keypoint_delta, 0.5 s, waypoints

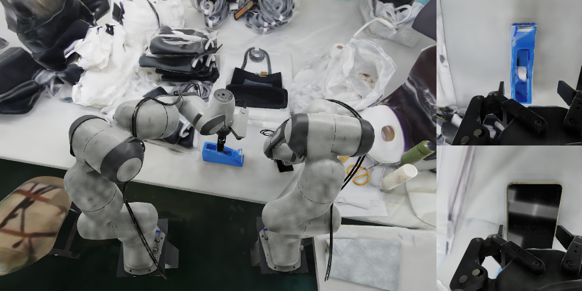R 336 1225 564, 0 100 0, -98 0 -17, 87. L 20 1065 580, 1 100 0, -17 0 -99, 88. Camera 1231, 0 88 47, 100 0 0

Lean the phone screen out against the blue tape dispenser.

R499498499 L500500500501500505499500496
